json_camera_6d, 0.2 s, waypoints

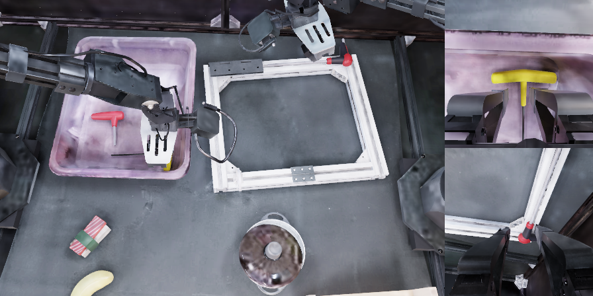R 185 -200 803, 19 36 91, -28 -87 40, 28. L -130 -2 816, -4 39 92, 2 92 -39, 24. Camera 778, 0 -40 -92
{"right": {"position": [0.185, -0.200, 0.803], "rotation": [-0.939, 0.336, 0.068, -0.283, -0.871, 0.401], "gripper": 0.028}, "left": {"position": [-0.130, -0.002, 0.816], "rotation": [0.999, -0.003, 0.041, 0.019, 0.920, -0.392], "gripper": 0.024}}

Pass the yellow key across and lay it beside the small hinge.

{"right": {"position": [0.185, -0.200, 0.803], "rotation": [-0.941, 0.331, 0.070, -0.277, -0.872, 0.403], "gripper": 0.027}, "left": {"position": [-0.138, 0.003, 0.823], "rotation": [0.998, 0.014, 0.054, 0.008, 0.920, -0.393], "gripper": 0.025}}
